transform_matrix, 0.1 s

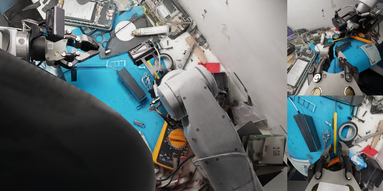R 366 -18 20, 16 27 -95, 87 -50 0, 17. L 340 152 116, 50 -83 -24, -84 -53 11, 0. Camera 182 -65 934, 14 8 -99, 48 -88 0
right matrix: 0.473 0.867 0.157 0.366 0.823 -0.498 0.273 -0.018 0.315 0.001 -0.949 0.020; gripper: 0.017
left matrix: 0.216 -0.838 0.500 0.340 -0.143 -0.534 -0.833 0.152 0.966 0.109 -0.235 0.116; gripper: 0.000

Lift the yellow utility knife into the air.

right matrix: 0.472 0.867 0.158 0.366 0.824 -0.498 0.271 -0.018 0.314 0.002 -0.949 0.021; gripper: 0.000
left matrix: 0.216 -0.838 0.501 0.340 -0.143 -0.535 -0.833 0.152 0.966 0.108 -0.235 0.116
